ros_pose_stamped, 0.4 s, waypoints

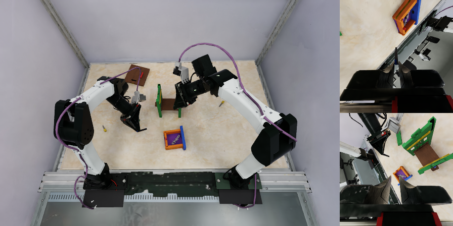R 284 -29 225, 8 78 -62, 70 -48 -52, 24. L 221 153 125, -35 -61 -71, -20 -69 70, 11. Camera -108 -19 862, 48 3 -88, 0 -100 -3
right_pose: {position: {x: 0.2838, y: -0.0290, z: 0.2253}, orientation: {x: -0.838, y: -0.328, z: -0.197, w: 0.388}}
right_gripper: {position: 0.0236}
left_pose: {position: {x: 0.2211, y: 0.1528, z: 0.1254}, orientation: {x: 0.909, y: -0.163, z: -0.130, w: 0.361}}
left_gripper: {position: 0.0113}

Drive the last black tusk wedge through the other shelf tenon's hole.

right_pose: {position: {x: 0.2727, y: -0.0124, z: 0.2352}, orientation: {x: -0.740, y: -0.460, z: -0.289, w: 0.397}}
right_gripper: {position: 0.0240}
left_gripper: {position: 0.0000}
